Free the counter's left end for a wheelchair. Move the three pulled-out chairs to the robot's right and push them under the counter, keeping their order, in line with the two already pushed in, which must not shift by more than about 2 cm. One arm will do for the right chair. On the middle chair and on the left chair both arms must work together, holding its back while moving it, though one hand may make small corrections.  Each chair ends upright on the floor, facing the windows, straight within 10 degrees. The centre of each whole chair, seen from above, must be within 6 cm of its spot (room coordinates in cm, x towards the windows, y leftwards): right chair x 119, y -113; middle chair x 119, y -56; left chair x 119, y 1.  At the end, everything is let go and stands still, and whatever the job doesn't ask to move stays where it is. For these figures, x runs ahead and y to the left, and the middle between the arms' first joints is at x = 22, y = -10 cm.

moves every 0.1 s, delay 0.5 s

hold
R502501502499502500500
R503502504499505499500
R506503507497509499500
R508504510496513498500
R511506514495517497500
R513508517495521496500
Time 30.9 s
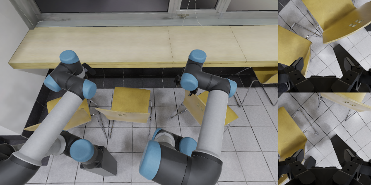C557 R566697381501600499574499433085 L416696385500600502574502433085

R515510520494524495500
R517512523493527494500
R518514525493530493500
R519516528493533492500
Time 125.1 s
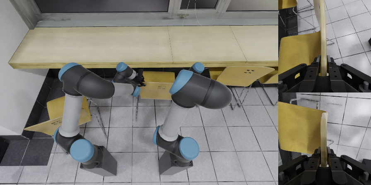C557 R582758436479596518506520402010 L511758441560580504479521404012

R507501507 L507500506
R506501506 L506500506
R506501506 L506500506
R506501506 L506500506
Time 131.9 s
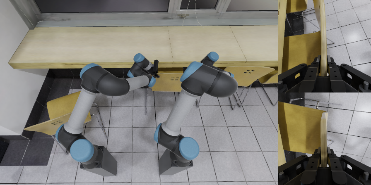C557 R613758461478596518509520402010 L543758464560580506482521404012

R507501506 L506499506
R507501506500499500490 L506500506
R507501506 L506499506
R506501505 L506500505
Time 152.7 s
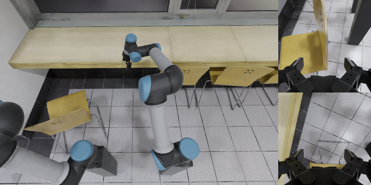C557 R460737472478597507537515408084 L295743346554580526520518404085

R394503387501495501500
R420502411500496501500
R408502385500495502500
R432501411500496501500
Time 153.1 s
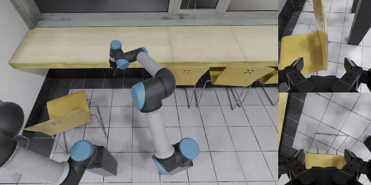C557 R438737456478597506540515410084 L295743346554580526520518404085

R424502389500495502500
R445501414500496501500
R440501397500495502500
R441501388500495502500
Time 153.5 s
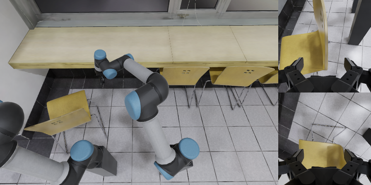C557 R414738433477597506543516411084 L295743346554580526520518404085

R454501409500496501500
R457501409500496501500
R465501420500497501500
R473500435
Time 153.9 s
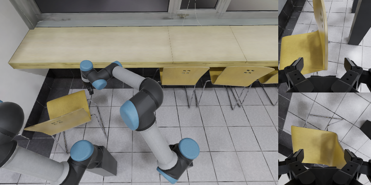C557 R396739411476597505546516413084 L295743346554580526520518404085

R482500454
R490499472
R495499485
R498499493
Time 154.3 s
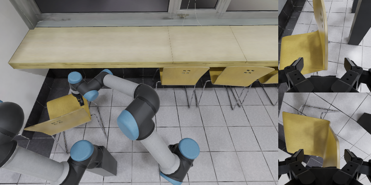C557 R384739388475597504549516415084 L295743346554580526520518404085

R499499497
hold
hold
hold
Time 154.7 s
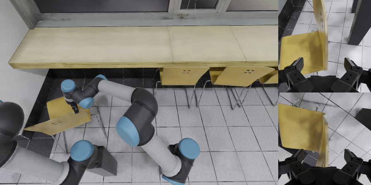C557 R379740378474597504550517415084 L295743346554580526520518404085

hold
hold
R499506501 L503505501
R497512501 L506509502
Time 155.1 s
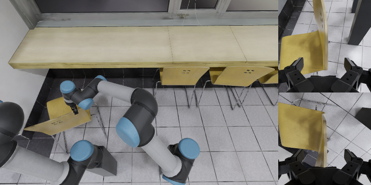C557 R378739377474596504550517415084 L295743346554580526520518404085

R496517501 L510514504
R495523501 L512517505
R494526500 L514519506
R494528500 L514520507
R494528499 L514519507
R494526499 L513517506
R495524499 L512516506
R495523499 L512515506
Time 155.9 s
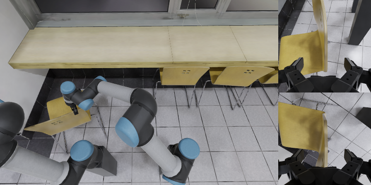C557 R377742377473596504550517415084 L297746347554580526520518404085

R495521499 L511514505
R495520499 L510513505
R496518500 L510512505
R496517500 L509511504
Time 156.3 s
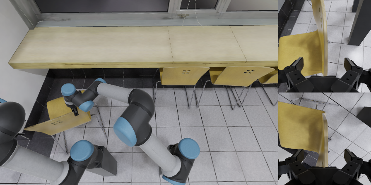C557 R376747377473596504550517415084 L300751348554580525520518404085

R496515500 L508511504
R496514500 L508510504
R496513500 L507509503
R497512500 L507509503
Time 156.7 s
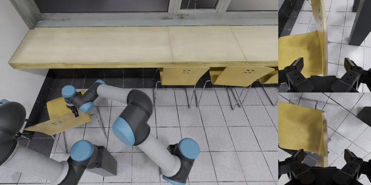C557 R375752377474596504550517415084 L302754349553581526520518404085

R497512500 L506508503
R497511500 L506508503
R497510500 L505507503
R497509500 L505506502
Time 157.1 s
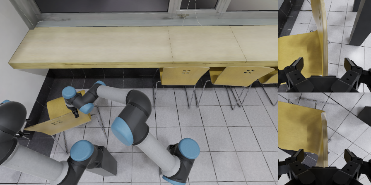C557 R374754377474596504550517415084 L304756350553581526520518404085

R497509499 L505506502
R498508499 L505505502
R498508499 L505505502
R498508500 L504505502
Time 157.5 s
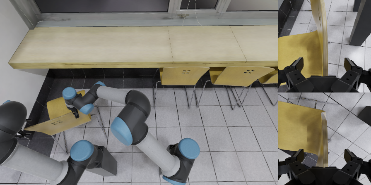C557 R374756377474596504550517415084 L305757350553581526520518404085

R498508500 L504505502
R498508500 L504505502
R498508500 L504505502
R498508500 L504505502
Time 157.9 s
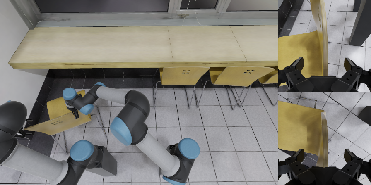C557 R374757377474596504550517415084 L305758350553581526520518404085

R498508500 L504505502
R498508500 L504505502
R498507500 L504504502
R498506499500499500460 L504504502500499500460
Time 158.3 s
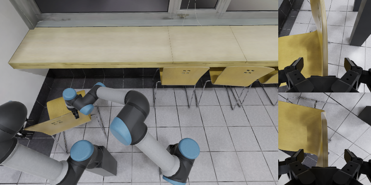C557 R373758377474596504550517415084 L306759351553581526520518404085

R499505499500499500460 L503503501500499500460
R499504499500499500460 L503502501500499500460
R499503499 L502501501
R499503499500500500460 L502501501500500500460
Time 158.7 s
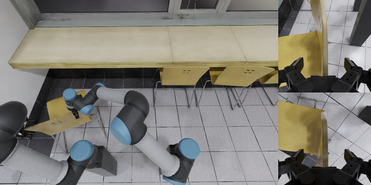C557 R373759377474596504550517415084 L306760351553581526520518404085

R500502500500500500460 L501500501500500500460
R500501500500500500460 L501500501500500500460
R500500500500500500460 L500499500500500500460
R500499500500500500461 L500499500500500500461
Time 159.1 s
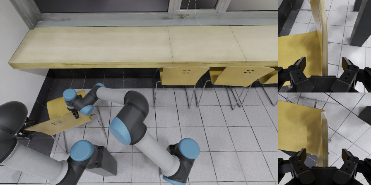C557 R373760377473596504551517416060 L307761351553581526520518404061

R500499500500500500474 L500499500500500500473
R500499500500500500488 L500499500500500500487
R500499500500500500489 L500499500500500500488
R500499500500500500489 L500499500500500500488
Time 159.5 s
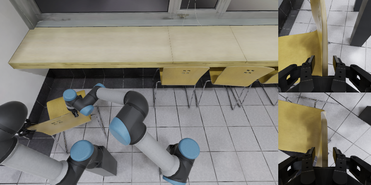C557 R373761377474596504551517416026 L307761351553581526520517404027

R500499500500500500489
hold
hold
hold
